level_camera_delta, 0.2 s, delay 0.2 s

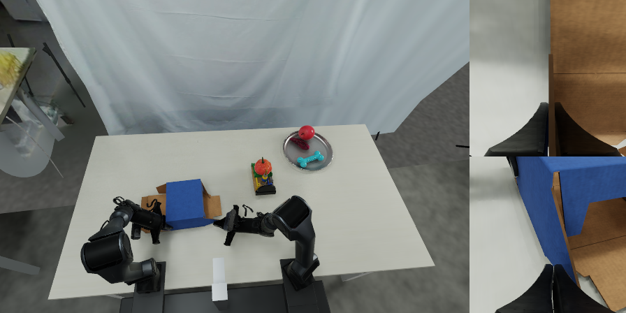R -45 1003 336, -85 49 20, 23 0 97, 0. L -241 1002 322, 50 87 4, -14 4 99, 3. Camera 1054, 2 83 56, 100 -3 0

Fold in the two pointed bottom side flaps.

R459506544500500500500 L500499501501500500497
